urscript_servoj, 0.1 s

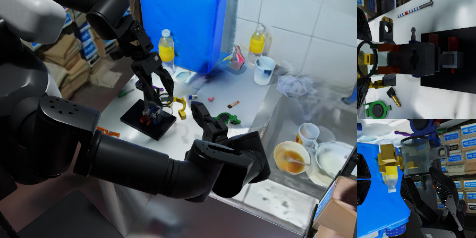R joints -64 -48 95 -55 45 -53 -53, 491 -138 157, 31 95 1, 11 -5 99, 0. L joints -85 29 -86 -102 -108 -61 11, 441 -58 158, 10 -49 -87, 98 19 0, 52. Camera -143 -708 1068, 46 46 -76, 71 -70 0
servoj([-1.1212, -0.8294, 1.6569, -0.9639, 0.7787, -0.9317, -0.9200]) # right
rq_move(255) # right
servoj([-1.4883, 0.5131, -1.4929, -1.7809, -1.8811, -1.0570, 0.1946]) # left
rq_move(112) # left

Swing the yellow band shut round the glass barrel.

servoj([-1.1344, -0.7488, 1.6801, -0.8441, 0.9641, -0.8836, -1.0846]) # right
rq_move(226) # left
